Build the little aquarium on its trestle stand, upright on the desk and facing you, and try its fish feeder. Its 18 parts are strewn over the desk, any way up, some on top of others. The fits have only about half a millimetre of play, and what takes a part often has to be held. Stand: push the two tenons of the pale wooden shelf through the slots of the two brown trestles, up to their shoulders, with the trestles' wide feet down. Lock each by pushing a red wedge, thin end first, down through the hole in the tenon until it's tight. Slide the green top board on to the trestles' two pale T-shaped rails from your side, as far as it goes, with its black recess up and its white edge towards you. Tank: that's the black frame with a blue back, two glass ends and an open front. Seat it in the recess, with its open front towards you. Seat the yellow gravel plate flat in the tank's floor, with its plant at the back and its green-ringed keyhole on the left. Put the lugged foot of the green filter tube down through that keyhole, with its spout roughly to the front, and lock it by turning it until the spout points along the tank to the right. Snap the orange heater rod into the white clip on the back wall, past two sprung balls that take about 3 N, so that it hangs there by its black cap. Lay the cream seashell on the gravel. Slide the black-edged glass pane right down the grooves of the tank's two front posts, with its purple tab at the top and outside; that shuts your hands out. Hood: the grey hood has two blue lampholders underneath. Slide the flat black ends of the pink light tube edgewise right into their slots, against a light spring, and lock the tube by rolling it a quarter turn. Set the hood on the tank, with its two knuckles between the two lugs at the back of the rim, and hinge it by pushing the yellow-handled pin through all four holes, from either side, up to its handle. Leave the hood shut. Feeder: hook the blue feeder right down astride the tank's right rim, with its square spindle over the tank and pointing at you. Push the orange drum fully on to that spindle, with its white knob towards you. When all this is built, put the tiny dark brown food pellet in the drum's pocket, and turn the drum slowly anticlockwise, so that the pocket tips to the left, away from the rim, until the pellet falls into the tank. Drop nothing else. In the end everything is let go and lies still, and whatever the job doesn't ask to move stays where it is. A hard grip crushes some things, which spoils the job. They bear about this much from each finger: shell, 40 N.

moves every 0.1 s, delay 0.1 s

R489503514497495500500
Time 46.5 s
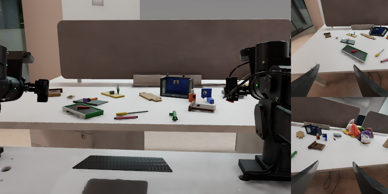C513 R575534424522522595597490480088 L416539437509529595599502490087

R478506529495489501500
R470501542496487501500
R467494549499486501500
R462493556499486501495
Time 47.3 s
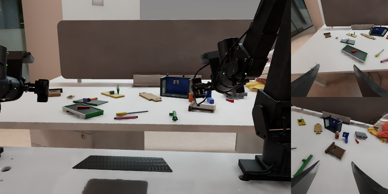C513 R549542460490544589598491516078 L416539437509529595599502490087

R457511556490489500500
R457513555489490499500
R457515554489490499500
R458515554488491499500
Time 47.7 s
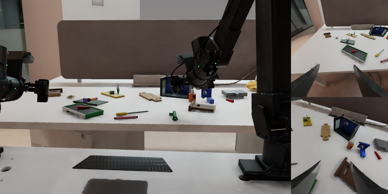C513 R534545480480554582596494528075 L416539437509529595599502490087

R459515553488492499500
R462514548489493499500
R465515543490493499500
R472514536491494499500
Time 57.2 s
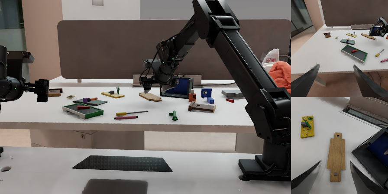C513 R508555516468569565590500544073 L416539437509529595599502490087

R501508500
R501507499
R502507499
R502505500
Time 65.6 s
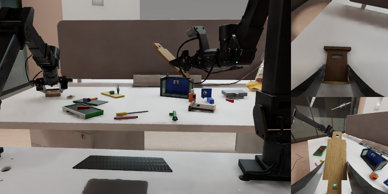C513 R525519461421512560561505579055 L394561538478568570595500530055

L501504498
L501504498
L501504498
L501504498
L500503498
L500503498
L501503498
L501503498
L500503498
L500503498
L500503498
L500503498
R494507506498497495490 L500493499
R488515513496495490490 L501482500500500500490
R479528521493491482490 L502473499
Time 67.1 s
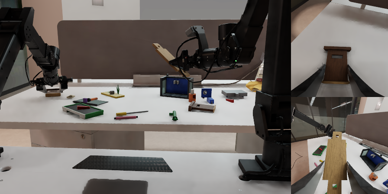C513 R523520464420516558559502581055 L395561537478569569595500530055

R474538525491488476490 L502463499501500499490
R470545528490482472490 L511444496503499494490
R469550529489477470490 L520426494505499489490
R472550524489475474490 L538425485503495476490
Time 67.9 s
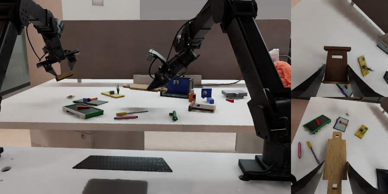C513 R502547487427567512512496599055 L418539520511585552579461546055

R496521496494493496490 L558480465478477456490
R499513495496497499490 L558482466474476460490
R499508496 L559485466470476462490
R499505496 L559489466466476466490
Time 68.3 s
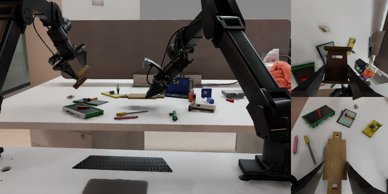C513 R501552487429570506507499600055 L440537505543586529538454580055

R500505496 L559496465462476468490
R500504496 L555505468465480475490
R499503496 L551511471470485480490
R499502496 L541517481480491488490
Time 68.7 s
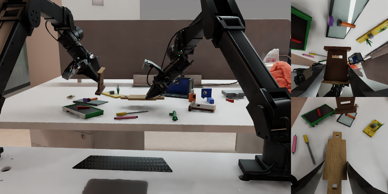C513 R501553487429570506507498600055 L460542490564577502507491599055

R500501496 L533516491488495492490
R500501496 L524510500496499495490
R499501496 L519505502500500496490
R499501496 L514499504502500496490
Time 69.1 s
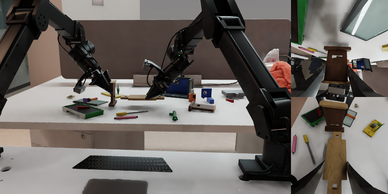C513 R501554487429570505507499600055 L469551486567574494504505600055

R499500497 L512496506503500496490
L509494506503500497490
L507493505503500498490
L505493505
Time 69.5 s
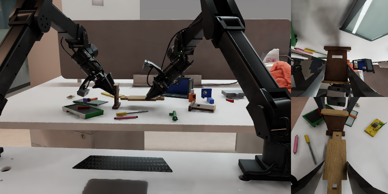C513 R501554486429570504506500600055 L471552486568573494505504600055

L504493505
L503493505
L503493505
L503493505
L502493505
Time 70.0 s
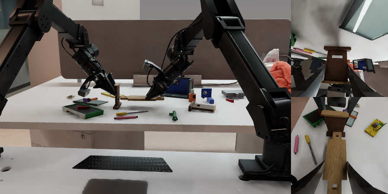C513 R501554486429570504506501600055 L472552486568573494505503600055

L501494504
L501496502
L500497501
L500497501
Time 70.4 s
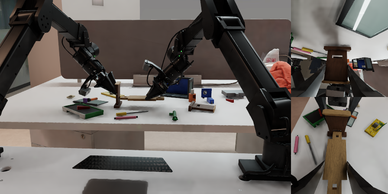C513 R501554486429570504506501600055 L472551487569572495505502600055

L500498500
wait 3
L502499500500501498490
L504499500
L505500500
L506501500
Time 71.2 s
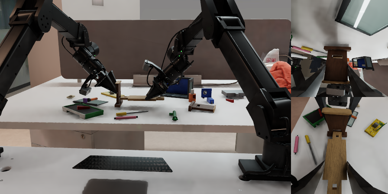C513 R501554486429570504506501600055 L473550487570571495505502600055

L507502500
L507502500
R500501501 L510503500
R499502500 L514504499
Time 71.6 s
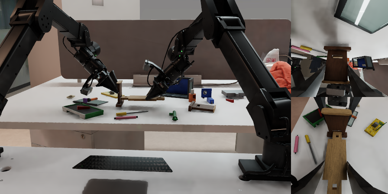C513 R502554486429570504506501600055 L474550487570572495505502600055

R498502500 L516504499
R496502499 L517503498
R495501499 L517501497499502497490
R494500499501498502490 L518500496499502496490
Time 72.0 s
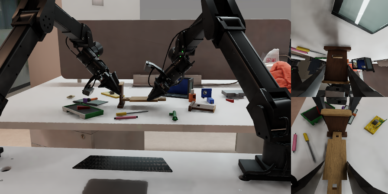C513 R503555487430571505508501600055 L476552488567574497503501600055

R493499498501498503490 L520500495499502496490
R492499498501498503490 L522499495500502496490
R491499498501498503490 L520499494500503495490
R490498497501497503490 L520499494500504495490
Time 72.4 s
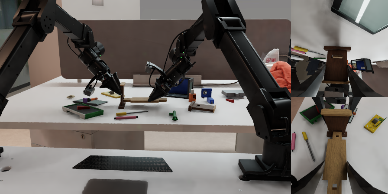C513 R504556487430571505508500600055 L476552488567574498501502600055

R490498497501497503490 L519499494500504495490
R490498497501498503490 L519499494500504495490
R491498497500498503490 L519499494500504495490
R491498497 L519499494500504495490
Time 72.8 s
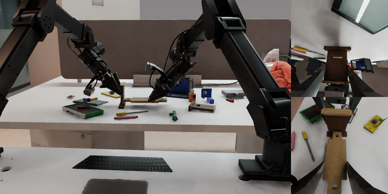C513 R504556487430571505507500600055 L476552488567574498501502600055

R491497497 L519499494500504495490
R491497497 L519499494500504495490
R491497497 L519499494500504495490
R491497497 L519499494500504495490
R491497497 L519499494500504495490
R491497497 L519499494500504495490
R491497497 L519499494500504495490
R492496497 L511498495500504496490
R493496498500499501490 L505497496500503496490
R494496498 L500497497500503496490
R496496498 L498497497500502496490
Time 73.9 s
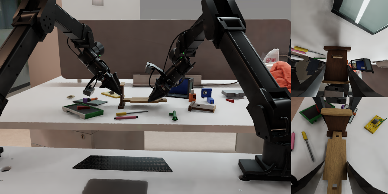C513 R503556487430571505507500600055 L476552488567574497502502600055

R500496499 L498497498500502497490
R503497500 L498497499
R502496500 L497496499501502497490
R504498500 L495497499501502497490
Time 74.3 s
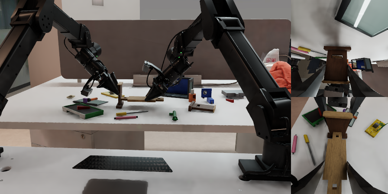C513 R500555486428569504505499600055 L474551487569572496503503600055

R503497500500501499490 L494497499501503497490
R505497500 L494497499501502498490
R507498501 L496498500
R510499502
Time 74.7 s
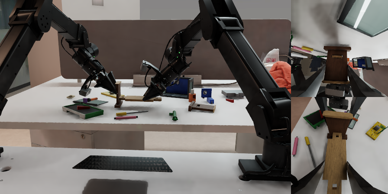C513 R499554486427569504504499600055 L473551486571570494505503600055

R510499502
R510499502
R510500502
R509500501
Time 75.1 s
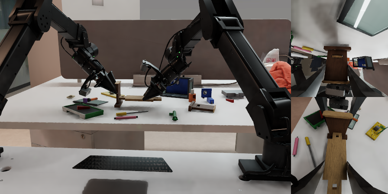C513 R499554486427569504504499600055 L473550486571570494506502600055

R507501501
R505501502
R502502502
R502501502
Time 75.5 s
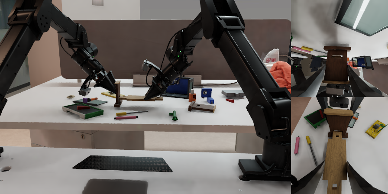C513 R500554485428570504505500600055 L472550487571570495505501600055

R501500502
hold
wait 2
L501501498
L502503498499500499490
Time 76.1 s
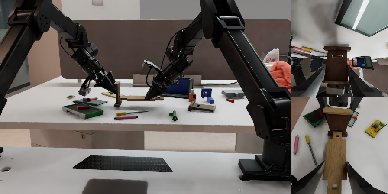C513 R500554486429570504506500600055 L472550487571570495505502600055

L504502499
L506500500
L507499500
L508499500
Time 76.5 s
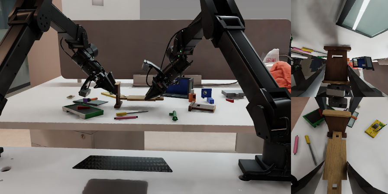C513 R500554486429570504506499600055 L473551486571570495505502600055

R500502499 L511500500
R499502499 L514501500
R499503499 L516501499
R499502500 L515501499
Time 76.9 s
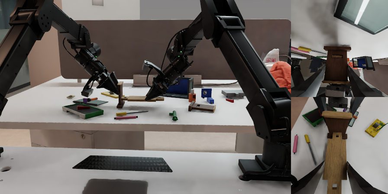C513 R501554486429570505505499600055 L476551487571571496505500600055

R499502500 L513502499
R500503500 L512502499
R500503500 L511503499498500499490
R500504499499500501490 L511504499
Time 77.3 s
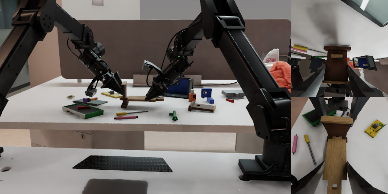C513 R501554486429570505505498600055 L479551487571570496505500600055

R500504499 L509503499
R499504499 L506503499
R499503499 L503503500
R499503499 L503503499
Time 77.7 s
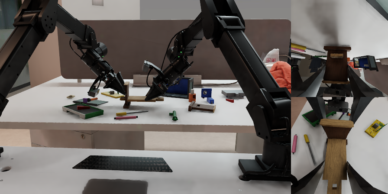C513 R501554486429570505505498600055 L481551487571570496505501600055

R499503499 L503503499
R499502499 L503502499
L503502499
L503500499
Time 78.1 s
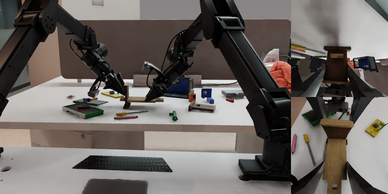C513 R501555486428570504505499600055 L481552487571571495505502600055

L502499499
L502499499
L502499499
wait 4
L501500499500501500514
L501500499500501500513
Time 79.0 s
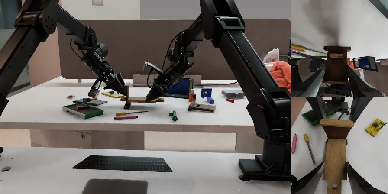C513 R501555486428570504506500600055 L481552487571570495505502600056

L501500499500501500511
L495503503501499503500
L493504504501498503500
L494503503501499503500
